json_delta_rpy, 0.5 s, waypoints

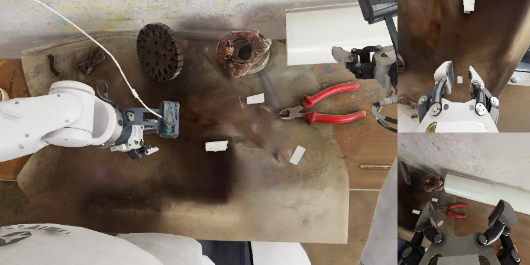R 447 -330 241, 76 24 -60, 29 -96 -1, 126. L 321 90 43, 2 -30 -95, -100 -6 0, 33. Camera 150 -199 850, 22 22 -95, 5 -97 -22

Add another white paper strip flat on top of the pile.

{"left": {"position": {"x": 3.0, "y": 43.7, "z": -7.2}, "rotation": {"roll": 0.2, "pitch": -0.1, "yaw": 0.2}, "grip": 0.27}}
